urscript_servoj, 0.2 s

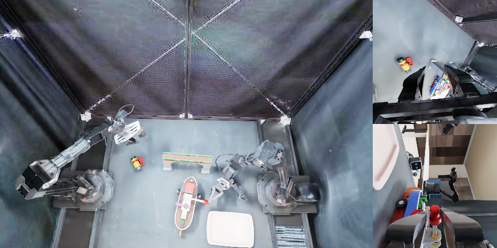R joints -30 25 51 96 89 104, -55 -116 100, -82 57 1, 2 1 100, 14. L joints 53 -20 36 -22 49 -49, 218 217 176, 16 -49 -86, 33 -79 51, 51. Camera -222 6 1251, 44 0 -90, 2 -100 1
servoj([-0.5165, 0.4441, 0.8901, 1.6791, 1.5556, 1.8134]) # right
rq_move(202) # right
servoj([0.9216, -0.3493, 0.6360, -0.3893, 0.8590, -0.8572]) # left
rq_move(57) # left

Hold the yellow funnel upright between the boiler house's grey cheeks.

rq_move(255) # right
servoj([0.9751, -0.3575, 0.7445, -0.4414, 0.8328, -0.8158]) # left
rq_move(54) # left
